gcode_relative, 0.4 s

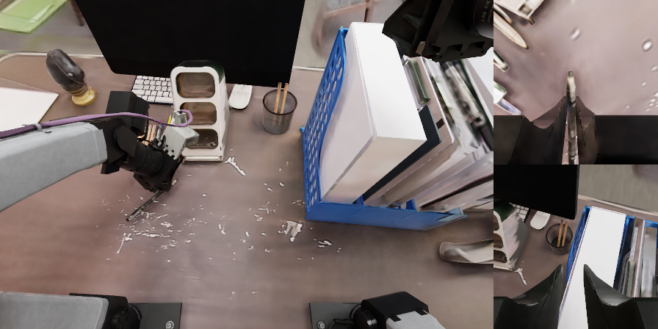R 318 -173 405, 93 17 -34, 18 -98 0, 20. L 286 192 29, 22 -27 -94, -67 -74 6, 9. Camera 55 -1 557, 48 0 -88, 0 -100 0

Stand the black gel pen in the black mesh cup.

T1 G91 G1 X0.0 Y0.0 Z0.0 A0.0 B0.0 C0.0 S21.1
T2 G91 G1 X1.3 Y0.0 Z9.9 A0.2 B-0.3 C0.0 S0.0
